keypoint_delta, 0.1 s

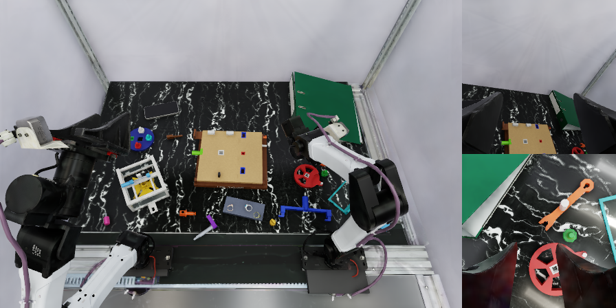R 300 857 516, 66 60 45, 52 7 -85, 46. L -249 451 353, 16 -28 95, 87 -41 -27, 86. Camera 968, -1 86 51, 100 1 0

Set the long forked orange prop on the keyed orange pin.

R505540497537457496527454500
